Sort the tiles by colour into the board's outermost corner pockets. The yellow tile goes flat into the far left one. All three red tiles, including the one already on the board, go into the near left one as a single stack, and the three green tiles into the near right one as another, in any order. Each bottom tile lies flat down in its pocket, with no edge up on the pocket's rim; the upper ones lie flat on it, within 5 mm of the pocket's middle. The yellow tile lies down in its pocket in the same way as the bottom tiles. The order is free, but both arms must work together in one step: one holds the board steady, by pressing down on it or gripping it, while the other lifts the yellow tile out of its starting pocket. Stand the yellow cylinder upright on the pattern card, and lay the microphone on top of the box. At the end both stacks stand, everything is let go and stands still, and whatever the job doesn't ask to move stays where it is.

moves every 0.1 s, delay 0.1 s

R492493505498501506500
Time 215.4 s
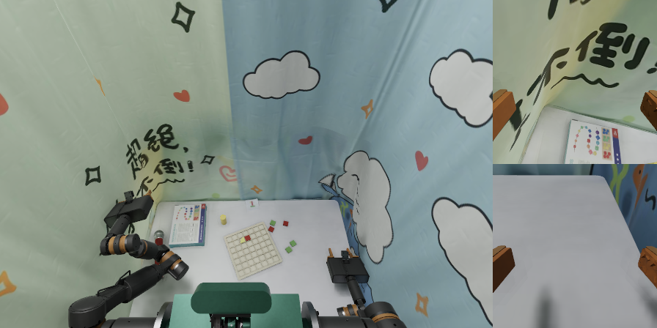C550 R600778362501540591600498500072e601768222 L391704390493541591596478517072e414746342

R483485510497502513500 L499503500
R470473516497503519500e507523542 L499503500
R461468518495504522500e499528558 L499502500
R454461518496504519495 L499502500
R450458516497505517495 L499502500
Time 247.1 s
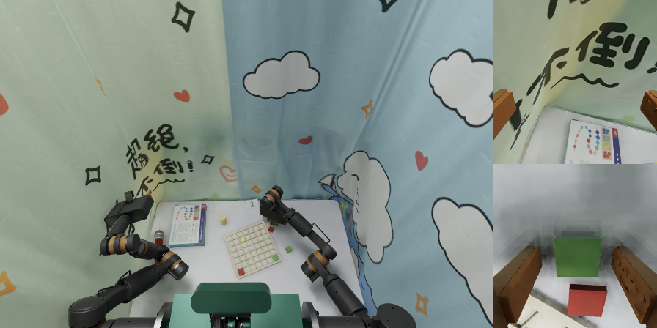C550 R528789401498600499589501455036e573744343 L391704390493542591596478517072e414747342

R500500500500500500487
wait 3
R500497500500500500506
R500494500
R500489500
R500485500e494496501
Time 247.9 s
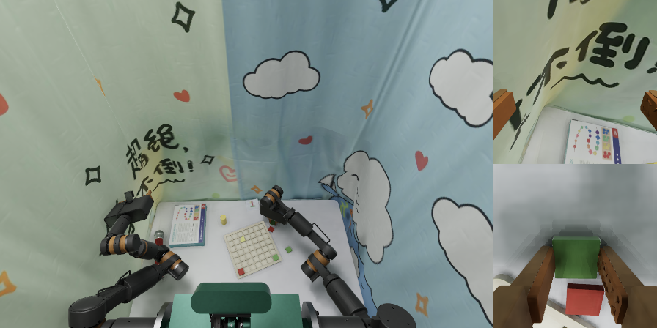C550 R528788401499600499589500455024e573744343 L391704390493542591596478517072e414747342

R500490500e494499500
R499498500
hold
hold
R500493491500495500500
R500486483500489500500
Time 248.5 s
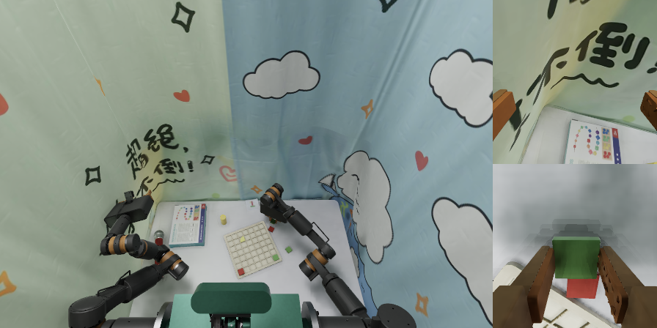C550 R528784400499600499590500456024e572744343 L391704390493542591596478517072e414747342

R499483469500482500500
R499482458501476500500
R499489449501473500500
R499497443500472500500
R499502443500472500500
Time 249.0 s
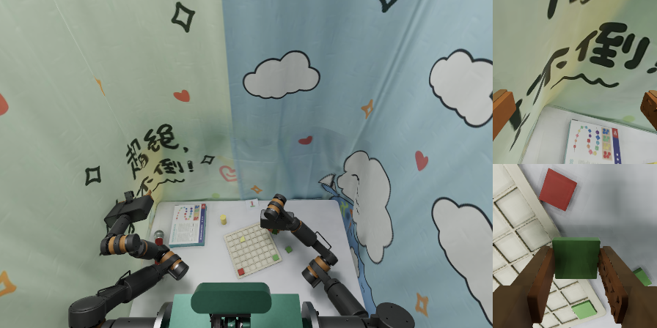C550 R528776380499600499600501495024e575751338 L391704390493542591596478517072e414747342

R499504444500472500500
R500512457500477501500
R500520470500482501500
R501522483500490500500
R500519493500497499500
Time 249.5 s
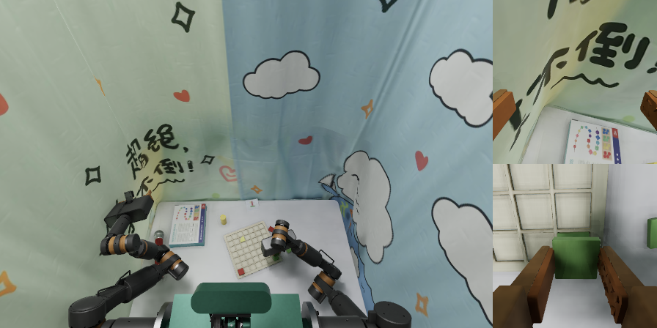C550 R528782357499600500593501536024e579761329 L391704390493542591596478517072e414747342

R500510498
R500503499
hold
hold
R501502500
R502504501501499501500
